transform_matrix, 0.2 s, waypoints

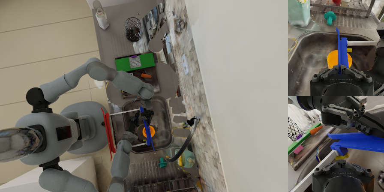R 520 45 -29, 50 76 -41, 56 -65 -52, 0. L 570 -67 24, -6 -76 -65, -100 0 10, 7. Camera 537 16 1456, 3 9 -100, 98 -19 1
right matrix: 0.663 0.559 0.498 0.520 -0.027 -0.647 0.762 0.045 0.748 -0.518 -0.414 -0.029; gripper: 0.000
left matrix: 0.075 -0.995 -0.064 0.570 -0.649 0.000 -0.761 -0.067 0.757 0.098 -0.645 0.024; gripper: 0.007

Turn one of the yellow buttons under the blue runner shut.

right matrix: 0.664 0.558 0.498 0.524 -0.028 -0.647 0.762 0.050 0.747 -0.520 -0.414 -0.030
left matrix: 0.076 -0.995 -0.064 0.570 -0.649 0.000 -0.761 -0.068 0.757 0.099 -0.645 0.024; gripper: 0.000
